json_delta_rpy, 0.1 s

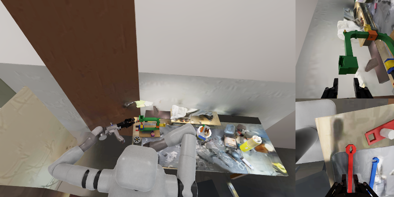R 223 -22 27, 9 -1 -100, 99 -9 9, 14. L 451 104 251, 52 -85 -10, -14 3 -99, 32. Camera -102 -39 1193, 65 4 -76, 8 -100 2

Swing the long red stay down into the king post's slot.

{"right": {"position": {"x": 1.1, "y": 0.2, "z": -3.4}, "rotation": {"roll": 0.0, "pitch": -0.2, "yaw": 0.0}, "grip": 0.20}}
